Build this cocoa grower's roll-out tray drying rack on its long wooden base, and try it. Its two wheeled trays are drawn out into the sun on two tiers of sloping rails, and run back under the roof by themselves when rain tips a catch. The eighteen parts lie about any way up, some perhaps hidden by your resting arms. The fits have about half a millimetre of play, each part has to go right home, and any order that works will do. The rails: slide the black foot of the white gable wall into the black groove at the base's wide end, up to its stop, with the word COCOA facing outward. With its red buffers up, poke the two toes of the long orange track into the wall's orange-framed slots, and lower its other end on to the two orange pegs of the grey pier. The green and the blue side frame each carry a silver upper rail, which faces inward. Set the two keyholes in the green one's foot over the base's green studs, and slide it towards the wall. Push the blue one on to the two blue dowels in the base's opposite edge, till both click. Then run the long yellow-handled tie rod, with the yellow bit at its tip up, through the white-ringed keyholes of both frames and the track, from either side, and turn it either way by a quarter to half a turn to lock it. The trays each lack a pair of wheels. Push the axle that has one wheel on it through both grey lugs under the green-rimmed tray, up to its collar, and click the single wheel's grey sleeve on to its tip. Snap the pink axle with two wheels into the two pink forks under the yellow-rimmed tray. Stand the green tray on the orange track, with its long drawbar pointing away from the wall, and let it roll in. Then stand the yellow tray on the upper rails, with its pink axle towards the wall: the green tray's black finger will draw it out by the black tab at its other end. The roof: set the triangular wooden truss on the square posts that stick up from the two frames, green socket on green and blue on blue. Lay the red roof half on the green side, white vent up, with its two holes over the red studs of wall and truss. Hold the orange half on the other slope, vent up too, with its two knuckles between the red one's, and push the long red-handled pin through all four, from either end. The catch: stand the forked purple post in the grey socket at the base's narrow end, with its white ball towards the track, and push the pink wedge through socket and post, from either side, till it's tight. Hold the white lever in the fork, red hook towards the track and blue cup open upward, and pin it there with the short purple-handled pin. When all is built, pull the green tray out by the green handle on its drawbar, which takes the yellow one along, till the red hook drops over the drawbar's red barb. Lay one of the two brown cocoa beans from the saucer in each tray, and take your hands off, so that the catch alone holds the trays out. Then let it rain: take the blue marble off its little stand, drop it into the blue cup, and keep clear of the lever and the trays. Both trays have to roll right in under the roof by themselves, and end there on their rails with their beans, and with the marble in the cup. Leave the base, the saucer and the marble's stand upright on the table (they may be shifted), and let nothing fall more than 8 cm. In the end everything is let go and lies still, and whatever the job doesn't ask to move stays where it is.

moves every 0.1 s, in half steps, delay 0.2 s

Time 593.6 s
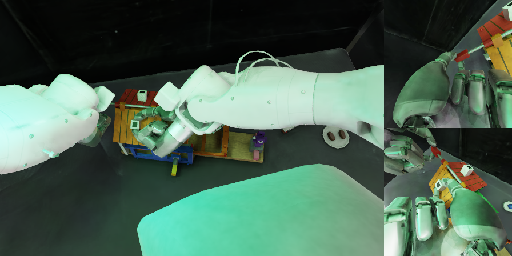C565 R469658326412528538520450584017e576588296 L440656339511550586497587450013e431554256

L510500500
L511500498
L507500497
L506500499
hold
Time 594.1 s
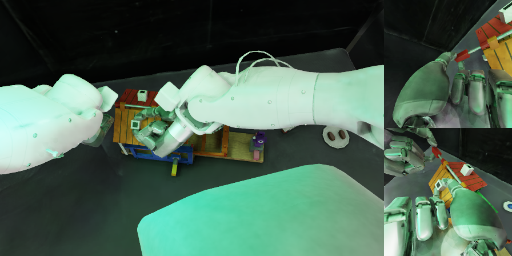C565 R469659326412528537520450584017e576588296 L442656339511550586497587450013e431554257

hold
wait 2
L504500499
L509500498
L511500498
L508500500
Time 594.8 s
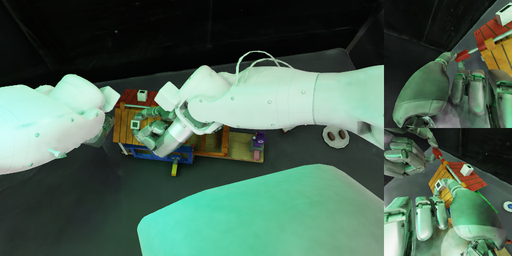C565 R469659326412528538520450584017e576588296 L443656339511550586497587450013e432553257

L506500499
L506500499
L509500498
L509500498
L508500500
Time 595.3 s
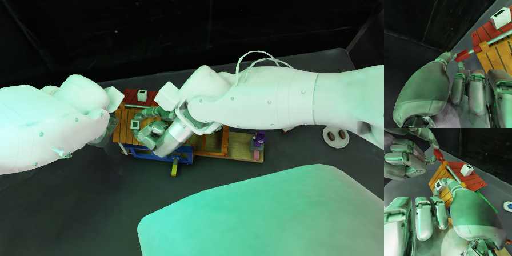C565 R469658326412528538520450584017e576588296 L445656338511550586497587450013e432553257

L508500500
L508500500
L506500499500498500490
L506500499
L509500498
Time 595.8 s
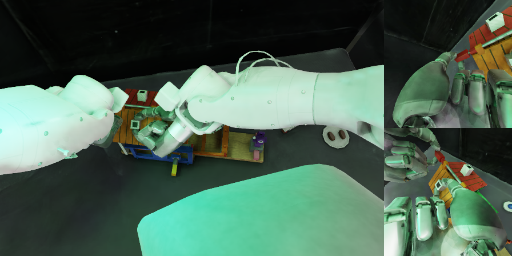C565 R469658326412528538520450584017e576588296 L447656338511550586497587450013e433553258

L506500499
Le492506498
Le492506498
hold
hold
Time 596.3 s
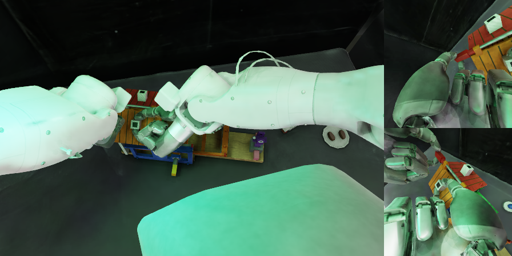C565 R469659326412528538520450584017e576588296 L448656338510550586497587450013e433553258

hold
L502500498500500500514
L502500500500500500507
hold
hold
hold
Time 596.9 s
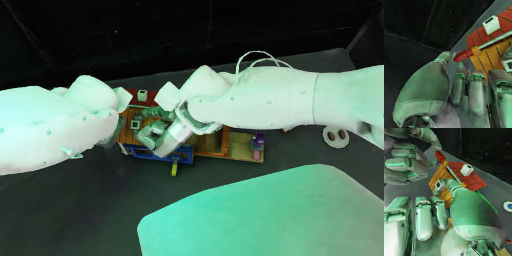C565 R469659326412528538520450584017e576588296 L448656338510550586498587450018e433554258

hold
L500498498500500500508
L503498497500500500508
hold
hold
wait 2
